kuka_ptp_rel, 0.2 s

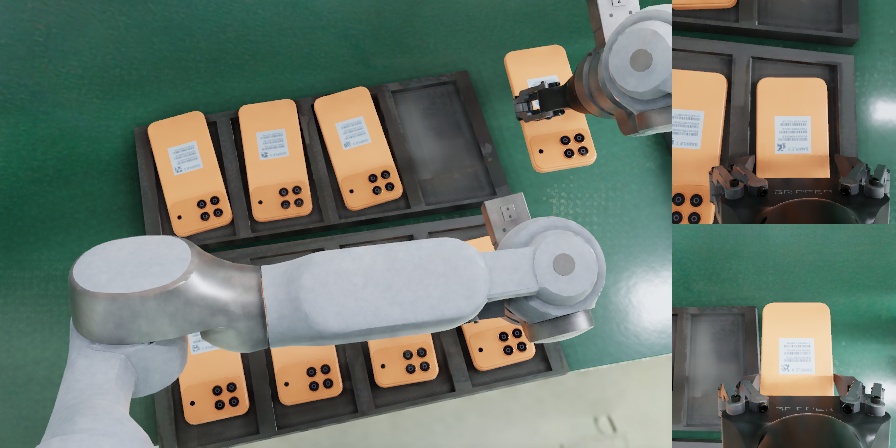R joints 27 34 -89 100 132 -29 44, 522 -286 115, 34 0 -94, 2 -100 0, 77. L joints 14 -92 62 -85 -136 -7 -84, 317 -182 20, 16 -4 -99, 9 -99 5, 86. Camera 101 43 1022, 33 -5 -94, -16 -99 0

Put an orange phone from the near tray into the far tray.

R: GRIP(35.6)
L: PTP_REL {A1 0.25, A2 0.00, A3 -0.25, A4 0.03, A5 0.32, A6 0.18, A7 -0.15}
L: GRIP(92.4)
